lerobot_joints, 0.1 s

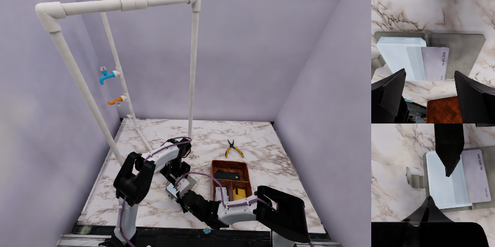R joints 71 106 44 32 21 11, 199 99 35, 61 64 -48, 72 -69 0, 0. L joints -31 115 84 -63 0 -82, 283 96 37, -6 4 -100, 77 -63 -7, 68. Camera -85 68 834, 71 0 -71, 2 -100 1
{"right_j1.pos": 70.5, "right_j2.pos": 105.7, "right_j3.pos": 44.1, "right_j4.pos": 31.5, "right_j5.pos": 21.3, "right_j6.pos": 11.0, "right_grip.pos": 0, "left_j1.pos": -30.8, "left_j2.pos": 114.9, "left_j3.pos": 84.4, "left_j4.pos": -63.0, "left_j5.pos": 0.0, "left_j6.pos": -81.5, "left_grip.pos": 77}

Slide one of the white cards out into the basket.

{"right_j1.pos": 70.5, "right_j2.pos": 107.0, "right_j3.pos": 43.9, "right_j4.pos": 26.7, "right_j5.pos": 20.9, "right_j6.pos": 11.0, "right_grip.pos": 0, "left_j1.pos": -30.7, "left_j2.pos": 115.3, "left_j3.pos": 82.2, "left_j4.pos": -60.4, "left_j5.pos": 0.1, "left_j6.pos": -81.4, "left_grip.pos": 77}
